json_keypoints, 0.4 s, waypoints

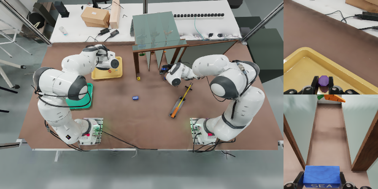R 569 -201 55, 72 9 -69, 13 -99 1, 56. L 655 406 125, 59 49 -64, 65 -76 2, 17. Camera -33 28 1051, 32 1 -95, -1 -100 -2
{"right": {"points": [481.9, -211.0, 137.3, 563.7, -163.0, 54.6, 573.4, -238.4, 55.4]}, "left": {"points": [583.9, 347.4, 201.8, 666.6, 392.1, 124.9, 642.4, 420.4, 124.3]}}

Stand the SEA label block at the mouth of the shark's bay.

{"right": {"points": [407.6, -114.5, 163.2, 492.8, -86.3, 81.6, 497.4, -121.2, 81.9]}, "left": {"points": [583.9, 347.3, 202.0, 661.1, 398.6, 125.0, 648.0, 413.8, 124.7]}}
